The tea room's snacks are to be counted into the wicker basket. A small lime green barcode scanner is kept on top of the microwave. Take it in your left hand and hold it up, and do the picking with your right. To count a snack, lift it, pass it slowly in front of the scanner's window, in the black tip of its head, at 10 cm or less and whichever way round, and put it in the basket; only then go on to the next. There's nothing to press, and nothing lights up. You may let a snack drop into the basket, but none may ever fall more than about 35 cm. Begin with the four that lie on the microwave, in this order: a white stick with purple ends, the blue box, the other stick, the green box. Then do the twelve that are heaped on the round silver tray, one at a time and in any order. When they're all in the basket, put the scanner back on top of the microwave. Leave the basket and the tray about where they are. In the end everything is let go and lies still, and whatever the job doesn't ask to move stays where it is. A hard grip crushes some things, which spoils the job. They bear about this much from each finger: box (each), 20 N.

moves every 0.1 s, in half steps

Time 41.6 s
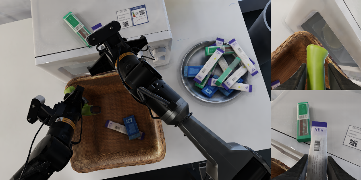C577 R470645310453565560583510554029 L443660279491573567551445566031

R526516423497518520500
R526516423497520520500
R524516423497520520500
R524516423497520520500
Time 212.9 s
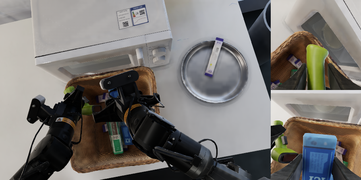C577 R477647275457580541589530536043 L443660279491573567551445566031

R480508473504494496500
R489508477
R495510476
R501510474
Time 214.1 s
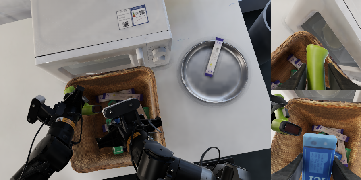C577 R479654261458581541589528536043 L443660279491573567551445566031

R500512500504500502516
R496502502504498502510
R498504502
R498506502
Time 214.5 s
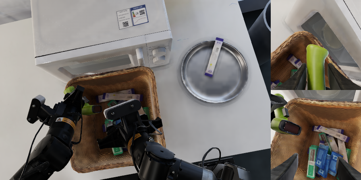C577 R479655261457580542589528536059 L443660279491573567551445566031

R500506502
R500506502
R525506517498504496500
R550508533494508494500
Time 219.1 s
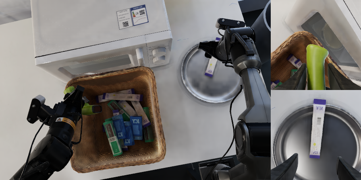C577 R557695321504599516596501471059 L443660279491573567551445566031

R504504500
hold
hold
hold
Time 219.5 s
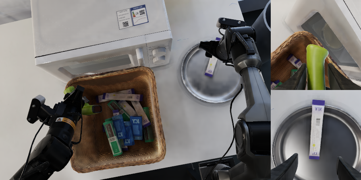C577 R558695322504599516595501470059 L443660279491573567551445566031

hold
hold
hold
hold
R501528512500500500495
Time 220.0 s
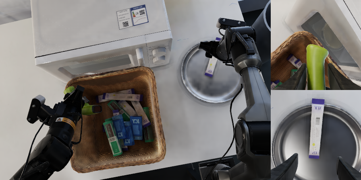C577 R558696321504599515595500470058 L443660279491573567551445566031

R503556526498500500495
R503552526500500500494
R504556532502498500494
R504560538504498500494
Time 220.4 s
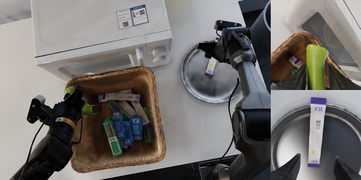C577 R558704324504599512595500470051 L443660279491573567551445566031

R504556538504498500494
R502552528
R503546520
R501540516
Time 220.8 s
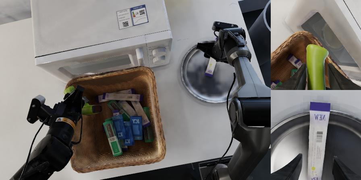C577 R559715328504599512595500470046 L443660279491573567551445566031

R501536512
R500532508
R500530504
R500522502502498500495
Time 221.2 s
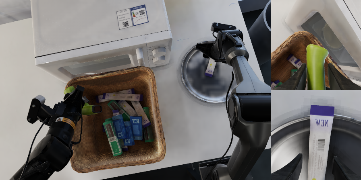C577 R559719329504599513595500470045 L443660279491573567551445566031

R500514500502498500495
R500506498502498500494
R500504498502500500494
R500504498502500500494
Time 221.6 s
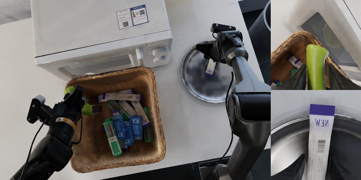C577 R559720329504599513595500470036 L443660279491573567551445566031

R500504500502498500494
R500502500502498500494
R500500500500500500494
R500498500500500500494
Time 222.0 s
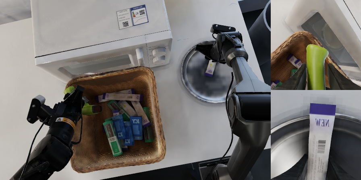C577 R559721329504599514595501470029 L443660279491573567551445566031

hold
hold
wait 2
R500482498500500500495
R500466498500500500507
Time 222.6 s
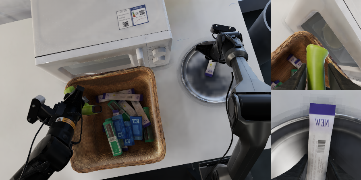C577 R559720329504599514595501470028 L443660279491573567551445566031

R498440498
R498420498
R484396491506498504500
R469382482509496511500
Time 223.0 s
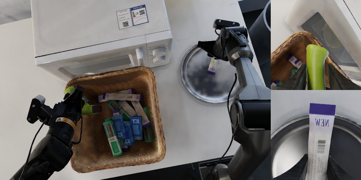C577 R559711328504599514595500470028 L443660279491573567551445566031

R442380467513494519500
R421386451517492525500
R409394441516492529500
R401396436518490531500
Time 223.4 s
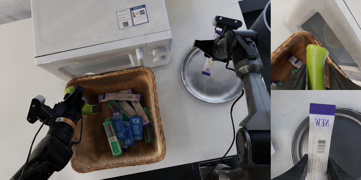C577 R549689321490596525595516474028 L443660279491573567551445566031

R401396436518490533500
R401396436518490531500
R401394436518490531500
R403394436518490531500
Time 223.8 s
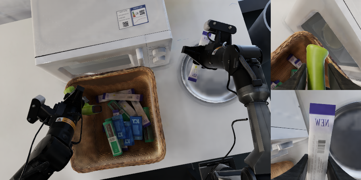C577 R536674313476591534593532481028 L443660279491573567551445566031

R403394436518490533500
R406396435518490533500
R434430454511494523500
R463466474503496512500
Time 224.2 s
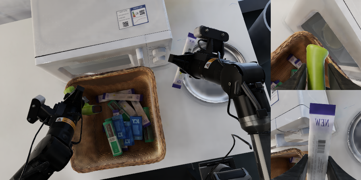C577 R521657304459581542587549491028 L443660279491573567551445566031

R483490487500498506500
R490496493
R492496494
R492496494
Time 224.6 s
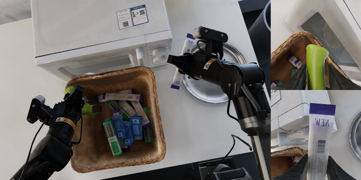C577 R520657303458581542586550490028 L443660279491573567551445566031

R494496496
R496498496
hold
hold
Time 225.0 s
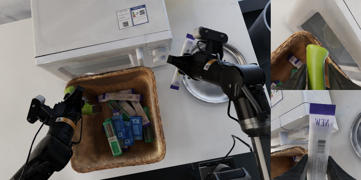C577 R520656303458580542586550490028 L443660279491573567551445566031

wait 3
R473494486502494496500
R447490473506488494500
R432486466509486490500
R432482468513486489500
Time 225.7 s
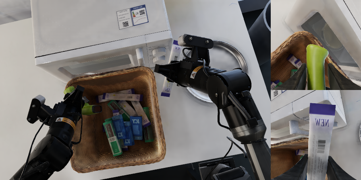C577 R511656297456581538588548497028 L443660279491573567551445566031

R431480472515486489500
R431474476517486491500
R427470478519486491500
R427468478518486493500
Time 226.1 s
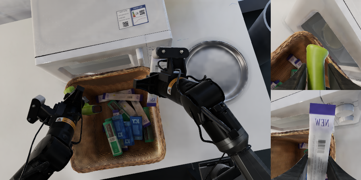C577 R500654290457582538590543508028 L443660279491573567551445566031

R425472478516486493500
R425478476517484491500
R425486472515482489500
R430490470515482487500
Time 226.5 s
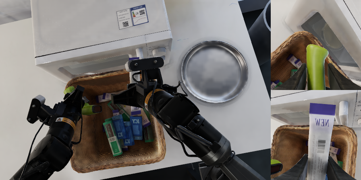C577 R486649283456580540590538522028 L443660279491573567551445566031

R434496462515482487500
R438498454515482485500
R448500461513484487500
R466500472511490491500
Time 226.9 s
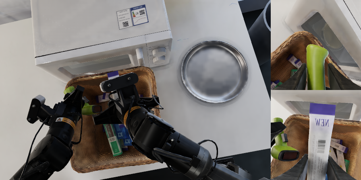C577 R476649273457581540589530535028 L443660279491573567551445566031

R481500481508496494500
R491500483506500496500
R497500484
R499502480
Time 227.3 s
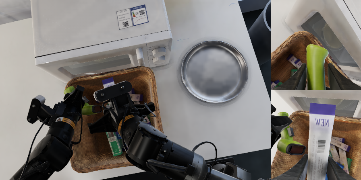C577 R474649269457581540589529537028 L443660279491573567551445566031

R503500478
R503498478
R503496480
R507504480
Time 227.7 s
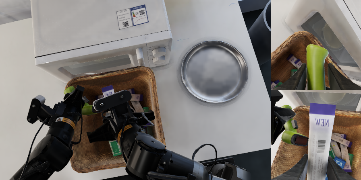C577 R474649265457581540589528537028 L443660279491573567551445566031

R509510482
R513518489
R512520497
R508516500
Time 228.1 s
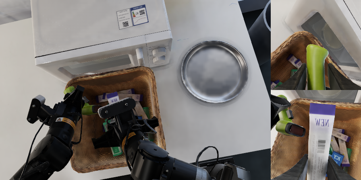C577 R477653261459582540589527536028 L443660279491573567551445566031

R504510502
R502508504506500504500
R502508504506500504500
R502508504504500504500
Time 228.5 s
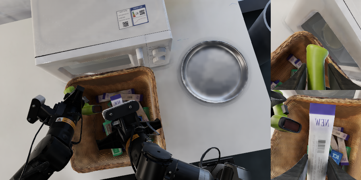C577 R479656260459582540589527536028 L443660279491573567551445566031

R500506504
R498500506506498502516
R496496508506498502516
R494494508506500502509
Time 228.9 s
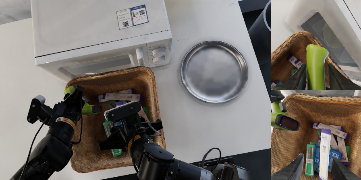C577 R479657260459582540589527536042 L443660279491573567551445566031

R494494508
R494494508
R496494508
R496496506
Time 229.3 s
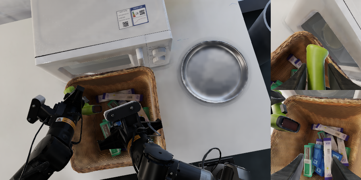C577 R479657260459581542589527536043 L443660279491573567551445566031

R496498504
hold
hold
hold
